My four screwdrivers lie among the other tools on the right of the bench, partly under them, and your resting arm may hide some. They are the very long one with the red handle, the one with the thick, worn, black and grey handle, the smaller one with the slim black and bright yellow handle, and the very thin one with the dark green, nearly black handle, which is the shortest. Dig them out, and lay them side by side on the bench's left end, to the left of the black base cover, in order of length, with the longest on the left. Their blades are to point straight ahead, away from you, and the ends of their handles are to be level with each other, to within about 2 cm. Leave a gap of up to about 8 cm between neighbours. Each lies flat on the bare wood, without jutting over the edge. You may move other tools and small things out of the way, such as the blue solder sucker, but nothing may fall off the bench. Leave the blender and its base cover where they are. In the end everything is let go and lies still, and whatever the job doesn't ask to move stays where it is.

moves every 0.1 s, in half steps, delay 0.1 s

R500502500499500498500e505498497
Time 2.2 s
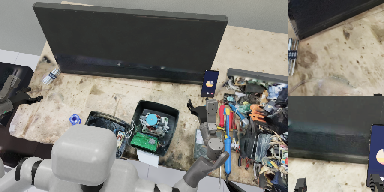C562 R560758384491525596600500509072e526789270 L369765397546556569584498446072e349768285

R503506498495496491500e521496492
R505514497491492484500e544490484
R512522497486488476500e564482474
R515530494482486469500e581472468
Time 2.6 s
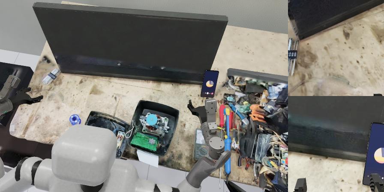C562 R560760384490530595599493513072e532787268 L369765397546556569584498446072e349768285

R522534490478484462500e593460464
R525542483471480459500e602446464
R533546478467478456500e607430465
R540546474464478454500e607416465
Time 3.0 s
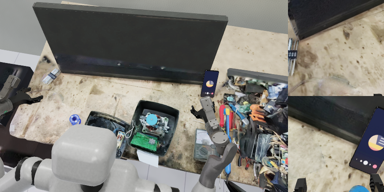C562 R565767381488551585590468531072e552776261 L369765397546556569584498446072e349768285

R547546470463480452500e601404471
R553542464461480453500e592394476
R557540459459480454500e581388485
R562530459460482456500e570384493
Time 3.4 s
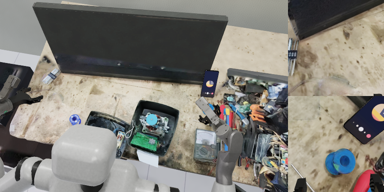C562 R574774376496571570573454551072e569759257 L369765397546556569584498446072e349768285

R562522459462484460500e557388499
R561514462464486463500e545394506
R556508465467488468500e533406509
R546502471475492473500e522422510
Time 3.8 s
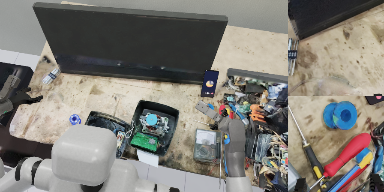C562 R586778368511586550554452570072e580738256 L369765397546556569584498446072e349768285

R534498480482494481500e514442508
R522500487488496488500e508466505
R510500494495498496500e502486503
R502502496
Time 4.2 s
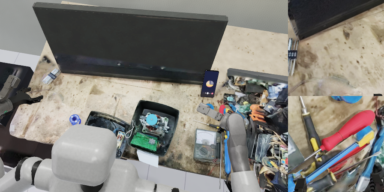C562 R591778365519589541545455577072e583728258 L369765397546556569584498446072e349768285

hold
hold
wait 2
R498500501e501494502
R491502505499500503500e503490505
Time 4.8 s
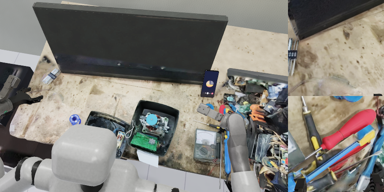C562 R591778364519589541545455577072e583727258 L369765397546556569584498446072e349768285

R481502511500500504500e502486508
R473502513502500508500e503482510
R469502514502498511500e503478510
R468504512500500512500e504474511
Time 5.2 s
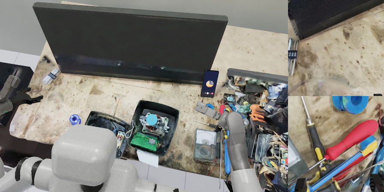C562 R587779366514590542547457577072e583725259 L369765397546556569584498446072e349768285

R469504511501504513500e503468510
R472502507500506516500e504462507
R480506498497510515500e502460503
R490506492496516514500e500460500
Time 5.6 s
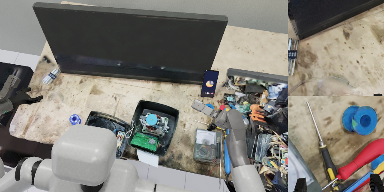C562 R579780368504591542554463576072e584718260 L369765397546556569584498446072e349768285

R500508484497520515500e496460493
R512506477497526515500e494458485
R529498471497532515500e492458479
R537500464497536515500e489460474
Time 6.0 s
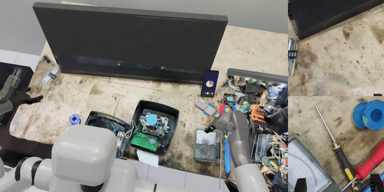C562 R579782364499592539569472567072e583710259 L369765397546556569584498446072e349768285

R545504455497542515500e487462466
R549504446497544515500e485466462
R553506441497546515500e483472459
R553508436497548515500e482478457
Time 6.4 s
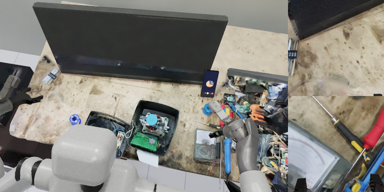C562 R586784355498593538588484544072e581703253 L369765397546556569584498446072e349768285

R549510434497548515500e481484456
R544512432497546515500e481490456
R538514434498544517500e479496457
R531514438498542517500e480500458
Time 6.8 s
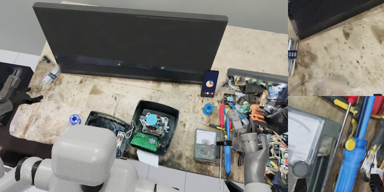C562 R594787342499593536599496514072e577700244 L369765397546556569584498446072e349768285

R524514442498538517500e483502463
R517514450499532514500e483504468
R513514460500526512500e487504473
R508510470499518510500e491504480
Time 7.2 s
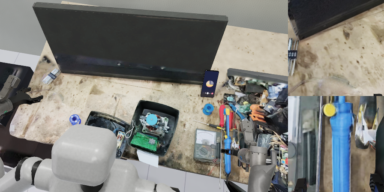C562 R598790332497593536599507489072e574700238 L369765397546556569584498446072e349768285

R505506481499510505500e494504490
R502502492e497502495
hold
hold
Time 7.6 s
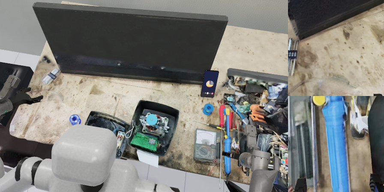C562 R599791329496593536598511483072e573701236 L369765397546556569584498446072e349768285

hold
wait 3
R499498491499500498466
R500496484500498496466
R498496480500498496476
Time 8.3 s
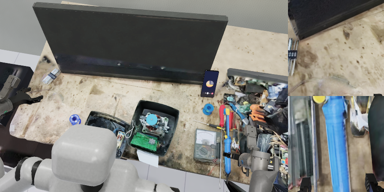C562 R599790327497593536598509483044e572700234 L369765397546556569584498446072e349768285

R496500481500498496494
R496504481497496495500
R499506482497496495500
R497512488
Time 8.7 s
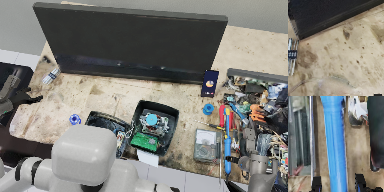C562 R598791324499594535599506485039e570699232 L369765397546556569584498446072e349768285

R498518492498498497500
R499520494
R497520499
R499522503
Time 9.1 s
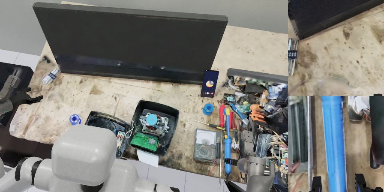C562 R598793322501594534599504485039e570698232 L369765397546556569584498446072e349768285

R499522505
R500520504
R499520505
R499520505
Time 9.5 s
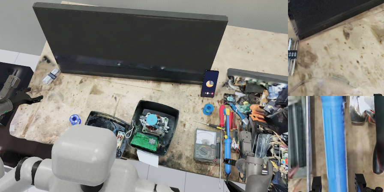C562 R598797323501594534599504486039e571700234 L369765397546556569584498446072e349768285

R499522505
R501522506
R501520506
R500520507
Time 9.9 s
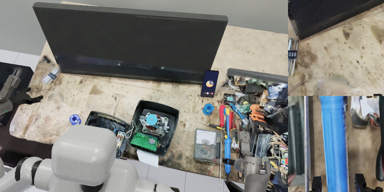C562 R598801325501594534599504486039e573701235 L369765397546556569584498446072e349768285

R500520507
R499520505
R499514503
R499512503
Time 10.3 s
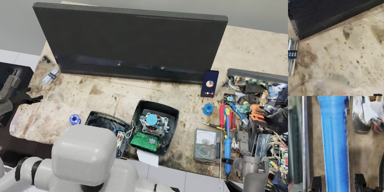C562 R598804326501594534599504486039e574702237 L369765397546556569584498446072e349768285

R500514504
R500516504
R500516504
R501512502
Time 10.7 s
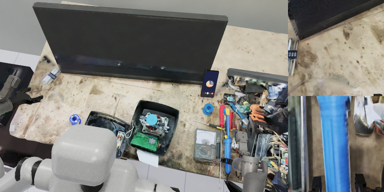C562 R598807327501594534599504486039e575703239 L369765397546556569584498446072e349768285

R500506500499500498461
R500502500499500498461
R498502501500498500468
R498502501500498500468
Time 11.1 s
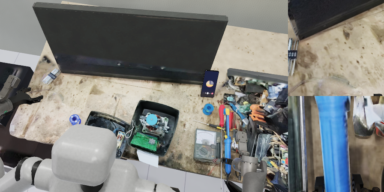C562 R598807327502594534599503486033e575703239 L369765397546556569584498446072e349768285

R498502501500500500468
hold
hold
hold
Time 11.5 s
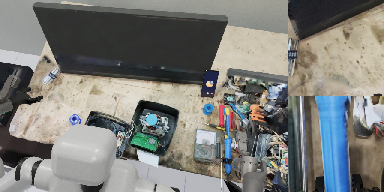C562 R598807327502594534599503486033e575703239 L369765397546556569584498446072e349768285

hold
R497486499
R497470499
R493448504
R489432513
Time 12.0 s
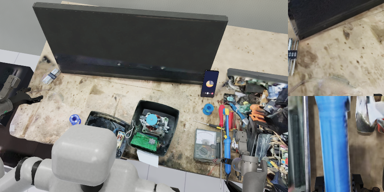C562 R597804326501595533599504486033e575703238 L369765397546556569584498446072e349768285

R459428529
R437430539
R429450544502500499490
R437468542
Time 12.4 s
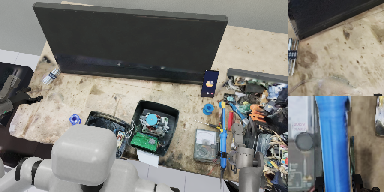C562 R588792331501595532599504484033e573702236 L369765397546556569584498446072e349768285

R434480539
R436486537500500500490
R436490537e519502535
R436494537e521502539
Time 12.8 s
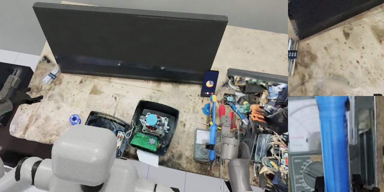C562 R575789338502595532598504483033e576705240 L369765397546556569584498446072e349768285

R436504533499500498490
R432508535
R432508535500500500490
R437518535
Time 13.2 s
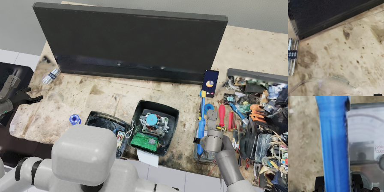C562 R563790345503595531598503482033e580708249 L369765397546556569584498446072e349768285

R439528534501500502490
R441532530
R457548521498500501490
R472564512
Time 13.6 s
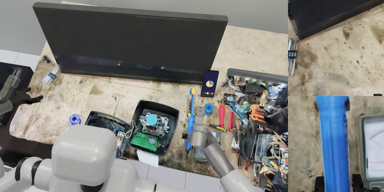C562 R551796351503595531598503481033e584716259 L369765397546556569584498446072e349768285

R482570506
R489546502
R497524499
R504506502500502500514
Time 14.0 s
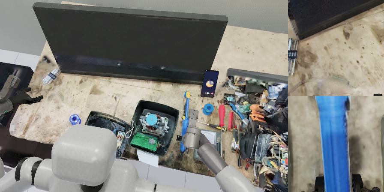C562 R548806352502595531598503481033e585721265 L369765397546556569584498446072e349768285

R503502501500502500511
R503500501500500500509
hold
hold
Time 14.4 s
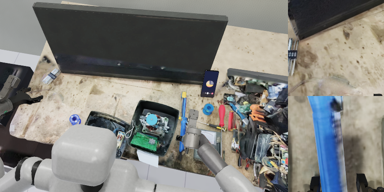C562 R548807352502595530598504481042e585721265 L369765397546556569584498446072e349768285

hold
hold
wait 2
R503482501
R503466501
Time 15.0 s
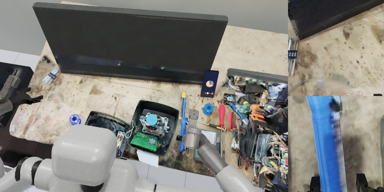C562 R548806352502595530598504481042e585720264 L369765397546556569584498446072e349768285

R512440512
R519426517
R541422530
R556424537
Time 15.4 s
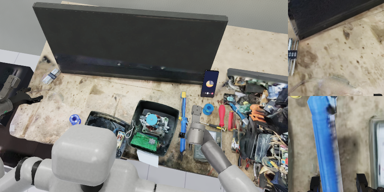C562 R552794354502596529598504482042e584718263 L369765397546556569584498446072e349768285

R541452527
R515480514
hold
hold
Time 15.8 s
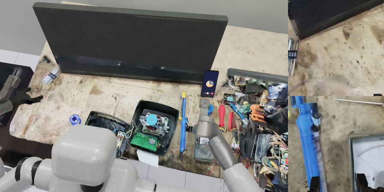C562 R557788357503595530598503481042e584718262 L369765397546556569584498446072e349768285

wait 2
R504498507e500500500
R517500520505502501500e501500502
R536502537510502501500e500502504
R557502545512502500500e501502506
R572506548511502498500e501502509
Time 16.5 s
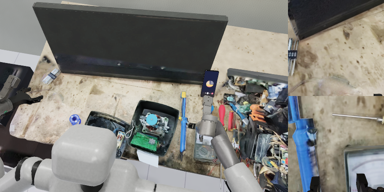C562 R562788362502593535598505481042e584718263 L369765397546556569584498446072e349768285

R583510546510504497500e503500512
R590508542507502496500e501500513
R596506534505500497500e501496513
R595506523504500495500e502494511
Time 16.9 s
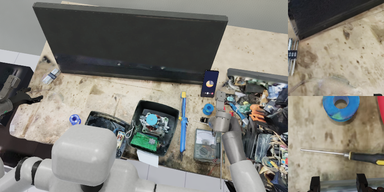C562 R578790371504591541598504481042e585718265 L369765397546556569584498446072e349768285

R590506512500502493500e502494511
R576506504e502494511
R558504501498500497500e500496507
R537502497e500498504
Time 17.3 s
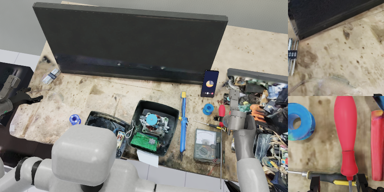C562 R595791373507591542598501481042e585717267 L369765397546556569584498446072e349768285

R513500499e499498503
hold
hold
hold
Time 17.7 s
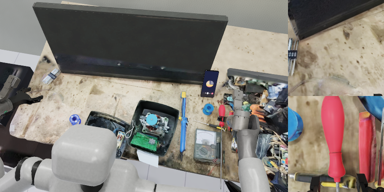C562 R598791373508591541598500481042e585717268 L369765397546556569584498446072e349768285

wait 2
R503526512500498500492
R502548522500498500492
R500556521498498501494
R501534509
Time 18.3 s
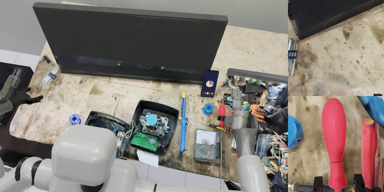C562 R598796376507591542598500482035e585718270 L369765397546556569584498446072e349768285

R504528507
R503528510
R501530509
R501524506
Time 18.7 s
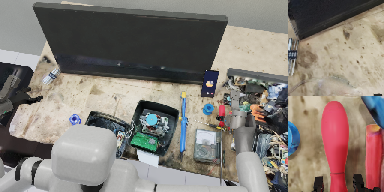C562 R599802378507591542598501482035e585719274 L369765397546556569584498446072e349768285

R500520504
R500518504
R500516504
R502516503
